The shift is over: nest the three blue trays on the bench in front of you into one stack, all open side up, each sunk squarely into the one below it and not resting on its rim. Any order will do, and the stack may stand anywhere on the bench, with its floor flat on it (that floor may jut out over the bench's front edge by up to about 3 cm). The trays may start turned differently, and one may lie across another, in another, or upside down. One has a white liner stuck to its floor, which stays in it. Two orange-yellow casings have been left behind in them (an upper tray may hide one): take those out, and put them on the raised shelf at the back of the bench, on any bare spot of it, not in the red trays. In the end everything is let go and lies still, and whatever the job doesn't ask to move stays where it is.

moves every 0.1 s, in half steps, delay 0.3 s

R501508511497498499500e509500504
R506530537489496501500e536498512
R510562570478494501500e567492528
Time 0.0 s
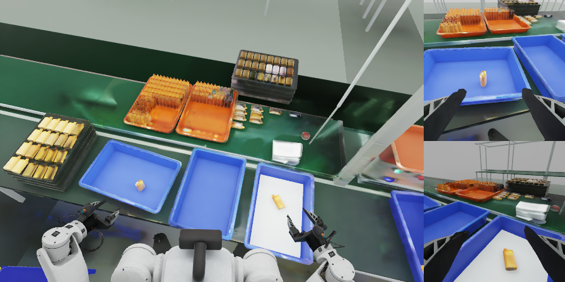C556 R596760338467525591594500534082e561773232 L398762346537556574590497457083e408765238

R507592589468490495500e590486541
R506612592460490489500e601476548
R511622580455492483500e599468554
R519620560456494476500e587464553
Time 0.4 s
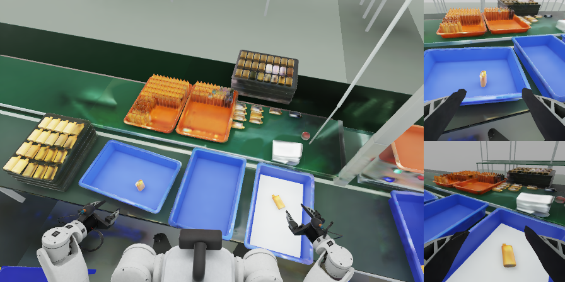C556 R598769348465536587593503536082e570772236 L398762346537556574590497457083e408765238

R522598538464494476500e569466545
R518562517476496485500e542476528
R510526506490500494500e518490513
R504506503
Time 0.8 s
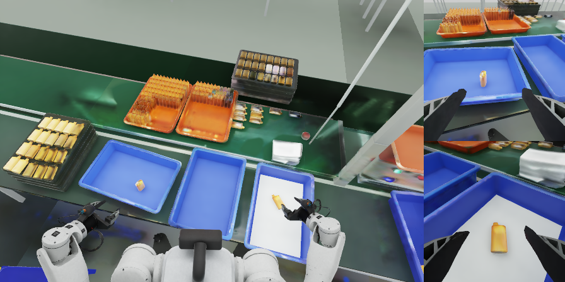C556 R601792362469564570592502539082e587766245 L398762346537556574590497457083e408765238

hold
hold
hold
R499530507e494510506
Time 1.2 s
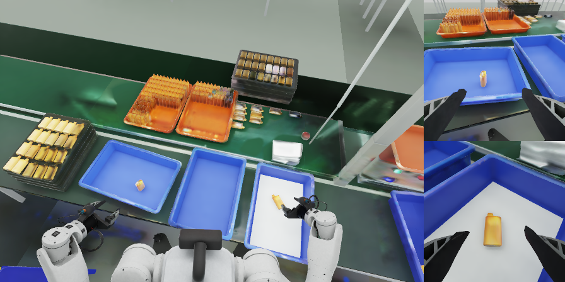C556 R603798363472570565592500540082e592764248 L398762346537556574590497457083e408765238

R496594522500504500500e477532517
R482646534498506501500e463548529
R468626529e467540527
R479558516e484520513
R497512506
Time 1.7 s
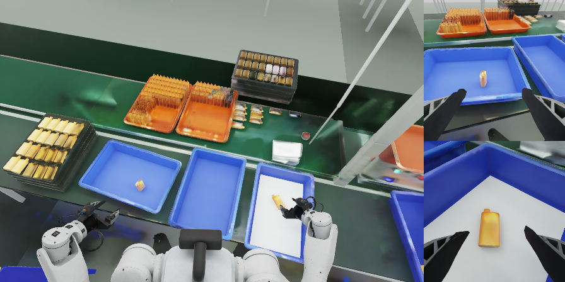C556 R603810366474571566592499538082e589767250 L398762346537556574590497457083e408765238

hold
hold
hold
R500500500502502499460
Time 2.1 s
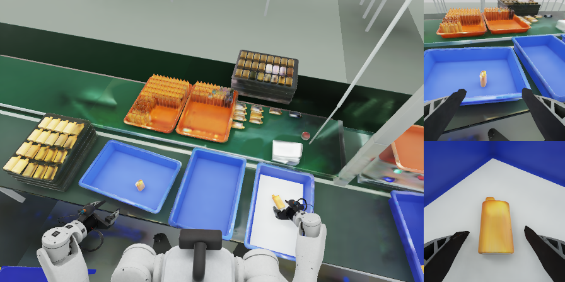C556 R599821369473571565593500537082e586771253 L398762346537556574590497457083e408765238

R500500500500502500460
R497498499500500500460
R500498500500500500463
R500498500500500500473
R500498500500500500473
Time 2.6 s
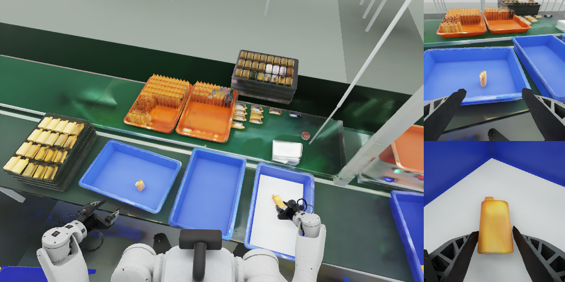C556 R599822369474571566593500537045e585771253 L398762346537556574590497457083e408765238

R500498500500500500473
R500484500
R500470500
R501436502
R500410500
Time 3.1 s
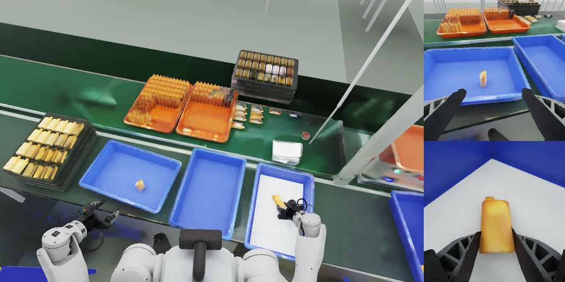C556 R599821369474571566593500537040e586771253 L398762346537556574590497457083e408765238

R498396510504502498490
R496396518
R487406543502506499490
R484412568502510499490
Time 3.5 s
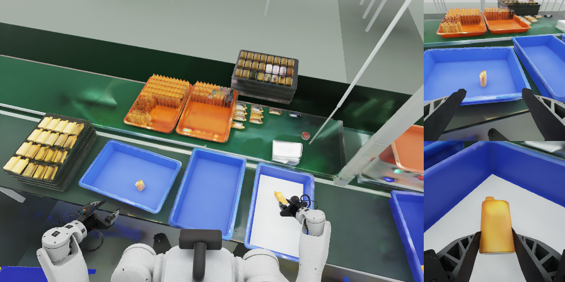C556 R599807369474571565593501536040e589769253 L398762346537556574590497457083e408765238

R474422582502512499490
R475422588504512498490
R470424588502512499490
R477430589496516497490e599348563
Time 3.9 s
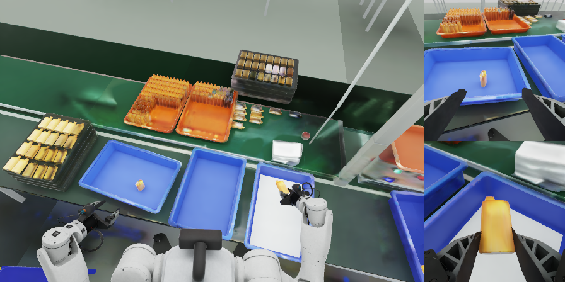C556 R597790379479571567595501530040e594765260 L398762346537556574590497457083e408765238

R476428599495520498490e575358589
R481420605494524497490e551376609
R488420601495524496490e526400613
R494418594497522495490e507422607
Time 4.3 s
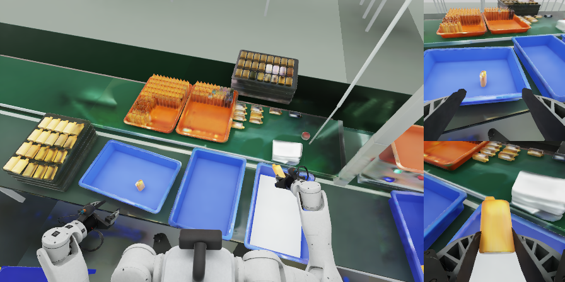C556 R591776394482569570597501525040e606752271 L398762346537556574590497457083e408765238

R496432573500516496490e499444582
R498446556500512496490e494460562
R499470528
R500494509
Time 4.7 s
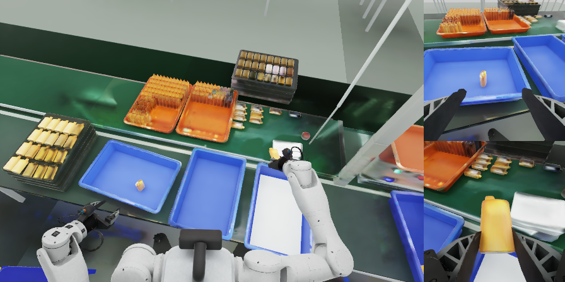C556 R587764410490571570599501513040e611737288 L398762346537556574590497457083e408765238

hold
hold
hold
hold
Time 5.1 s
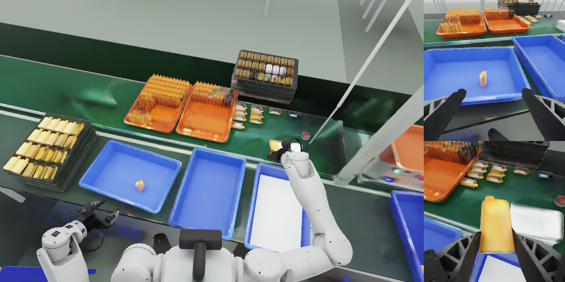C556 R586759416494571571600500509040e610732295 L398762346537556574590497457083e408765238

R502510508501502502490e497504504
R502536533501506506490e489514522
R494576562498512510490e475528547
R487610582495514512490e460538569
R479628588495516507490e447540578
R475634586496516502490e439536580
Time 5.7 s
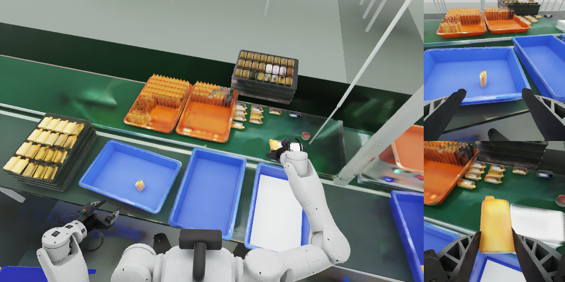C556 R586764421494570571600502506040e608734298 L398762346537556574590497457083e408765238

R468626576497514495490e434530576
R470604563498510492490e436522566
R475576547500506491490e446514552
R489544526501504493490e466506530
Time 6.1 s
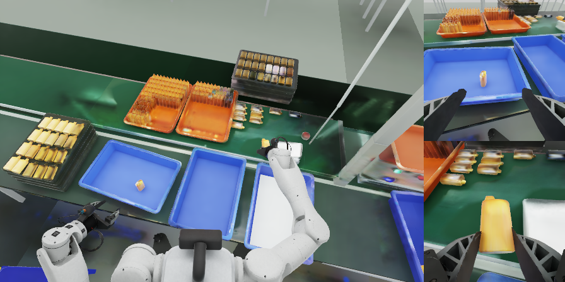C556 R582789438500571570600506495040e598742313 L398762346537556574590497457083e408765238

R497516511e488502511
R502502504
hold
hold
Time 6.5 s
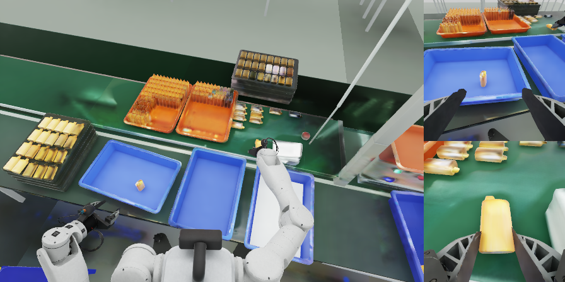C556 R577802446506571570600500491040e588745322 L398762346537556574590497457083e408765238

hold
R501504502
R500510500
R499516498
R499518498
R500512500
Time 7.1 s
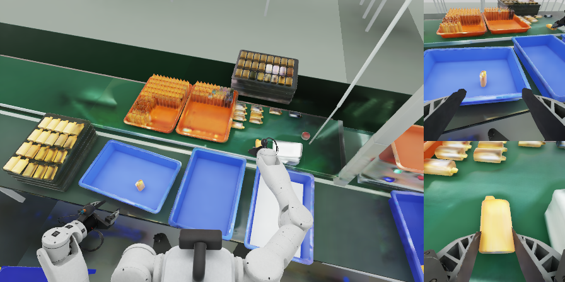C556 R578802447507571570600500491040e588745323 L398762346537556574590497457083e408765238

R497506499
R497502499500500500515
R497502499500500500515
R497502499500500500512
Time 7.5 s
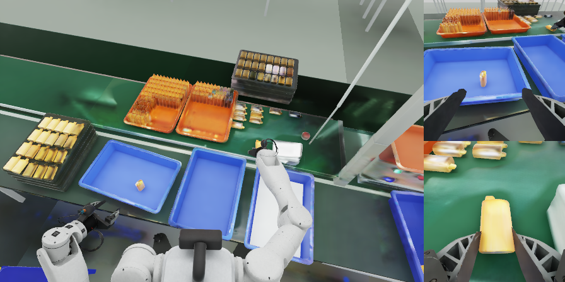C556 R578804447507571570600500491040e587745323 L398762346537556574590497457083e408765238

hold
hold
hold
hold
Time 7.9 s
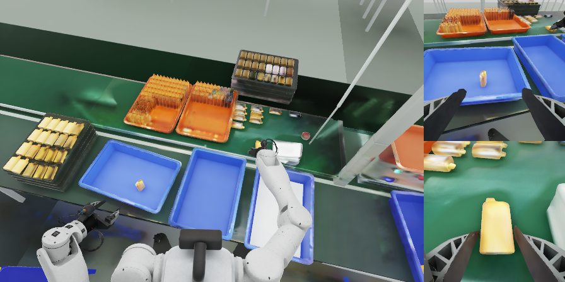C556 R578805447507571570600500490053e588745322 L398762346537556574590497457083e408765238

R496474475
R494450451
R496434441501498502517
R492436438500498500517
R495462464502498499510
R494488489
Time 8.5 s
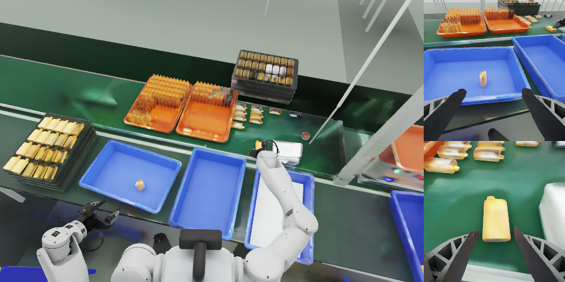C556 R577799440507571570599500490057e592745318 L398762346537556574590497457083e408765238

hold
hold
hold
hold
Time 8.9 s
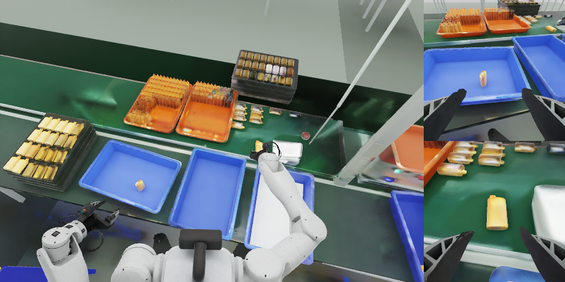C556 R576792434506571571600500491070e597743313 L398762346537556574590497457083e408765238

R484502504498498501500e495502507
R431510512500492504500e482506521
R361518520500482509500e463510540
R296522521500472513500e442510558
R242516513501464515500e422506571
R205510494502458512500e404500579
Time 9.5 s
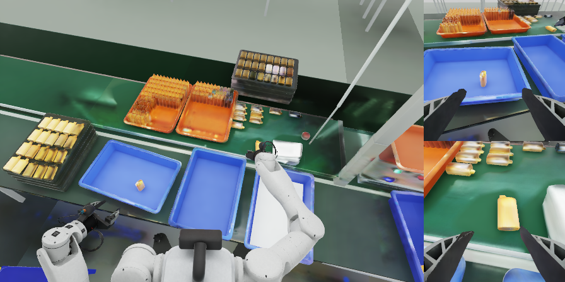C556 R567794436502571571600502495070e594744316 L398762346537556574590497457083e408765238

R182502468503454510500e388490580
R177492439506450506500e376480573
R190486412508450502500e368472563
R213486390510450497500e365464549
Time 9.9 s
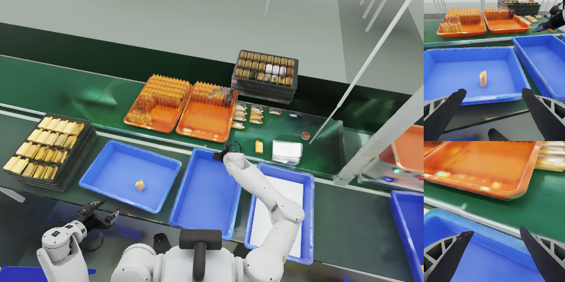C556 R512797436476569569597512521070e578745329 L398762346537556574590497457083e408765238

R246488377512452493500e368458537
R288492375514458492500e378456522
R330498382514464492500e394458509
R374502400513470491500e412464501
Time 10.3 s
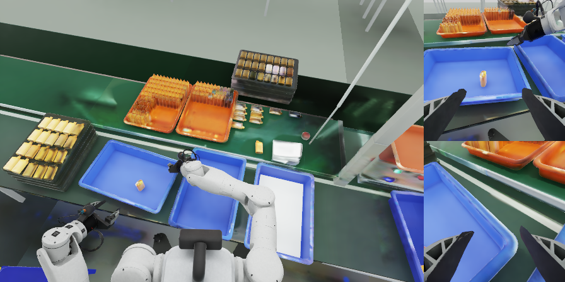C556 R450794417452565559583512554070e552740341 L398762346537556574590497457083e408765238

R413502426511478492500e435472496
R453502459509486495500e462482497
R484500488504494498500e486492499
hold
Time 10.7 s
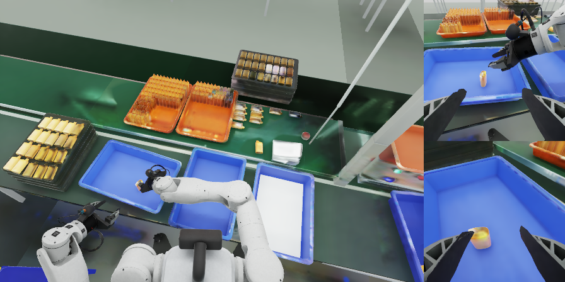C556 R417794393441562552568503573070e532733343 L398762346537556574590497457083e408765238

R500498504
R500498504
hold
hold
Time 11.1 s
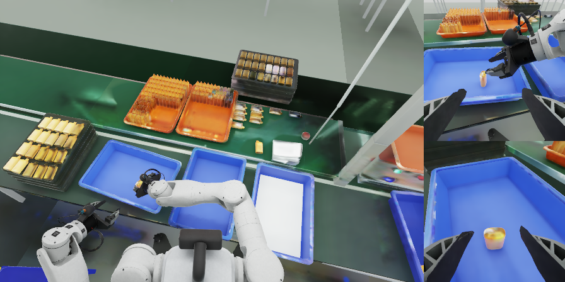C556 R413794389440562550564501576070e528731343 L398762346537556574590497457083e408765238

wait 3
R497512504e492506498
R489544513e476522490
R479578520e457540480
R477592521e446546472
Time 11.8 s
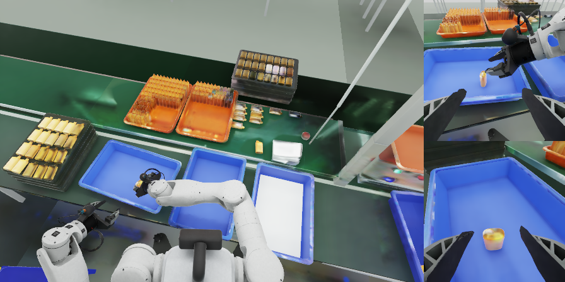C556 R413794390440562551564500576070e527731342 L398762346537556574590497457083e408765238

R482582517499500498500e451540472
R490556512e468528478
R499526507e488514490
R501508502
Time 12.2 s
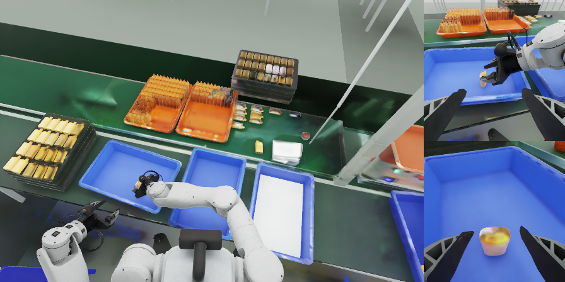C556 R408807393439562550564501577070e520737339 L398762346537556574590497457083e408765238

hold
hold
hold
R500500500501498502460
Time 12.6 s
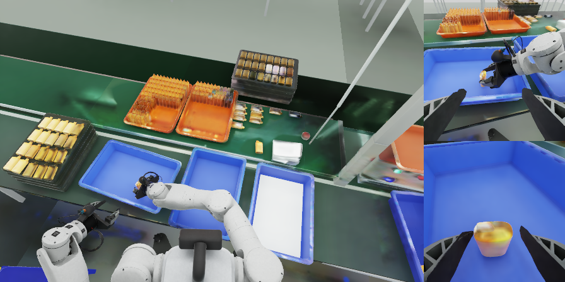C556 R408812395440562550564500577070e516740336 L398762346537556574590497457083e408765238

R500500500501498502460
R503502501500500500460
R502502499500500500473
R500500500500500500473
R499500498500500500473
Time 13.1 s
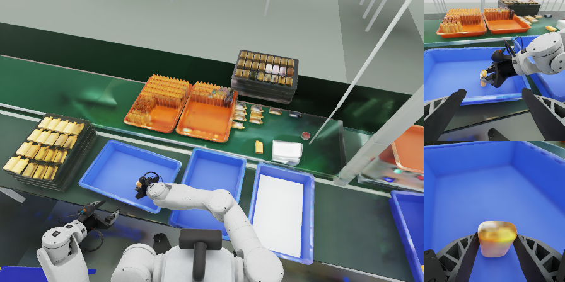C556 R408812395439561550563500577041e517740336 L398762346537556574590497457083e408765238

R500486500
R500470500
R499432503
R498404501
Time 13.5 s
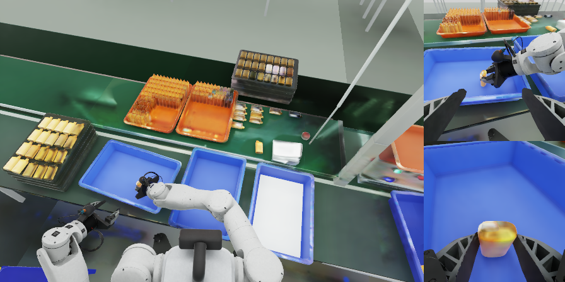C556 R408812394439562550563500577041e517739337 L398762346537556574590497457083e408765238

R496388502
R496390502
R496416502e517474511
R496442502e512488505
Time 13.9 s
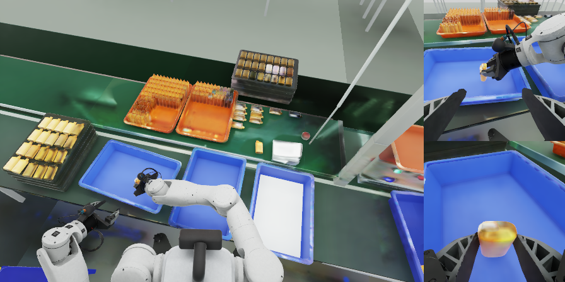C556 R408799394440562550564500577041e520734340 L398762346537556574590497457083e408765238

R497474499
R498488501
R499494503
R499496503
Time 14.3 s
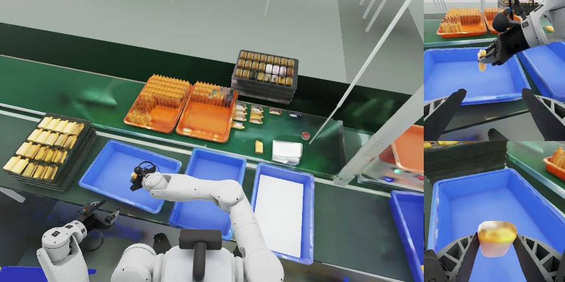C556 R408785394439562550563500577041e523728342 L398762346537556574590497457083e408765238

hold
hold
hold
R522500520501502497490e512492505
